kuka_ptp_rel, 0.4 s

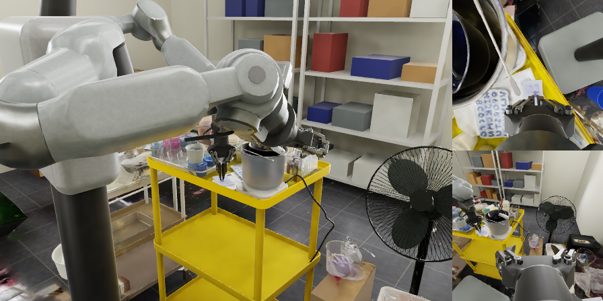R joints 42 -55 -64 124 54 -32 -52, 297 -447 274, 76 31 -57, 40 -92 3, 89. L joints 142 83 -79 -83 -43 34 44, 456 2 17, 1 0 -100, -92 39 -1, 9. Camera -266 -900 536, 60 73 -34, 77 -63 0

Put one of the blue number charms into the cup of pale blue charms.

L: PTP_REL {A1 -4.40, A2 -3.44, A3 0.41, A4 -4.28, A5 1.61, A6 -1.14, A7 0.93}
L: GRIP(4.5)
